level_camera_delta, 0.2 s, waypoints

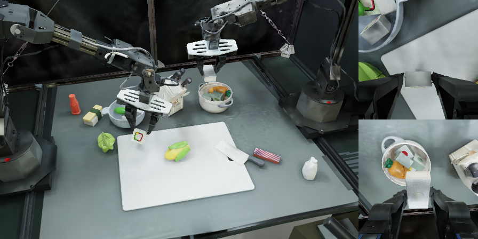R 98 566 890, -3 96 29, -99 0 -11, 35. L -114 642 690, -16 99 6, 95 17 -25, 37. Camera 708, 0 66 75, 100 0 0

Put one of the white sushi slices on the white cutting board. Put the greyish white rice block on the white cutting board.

R506502460500490500489 L499517500500500501488
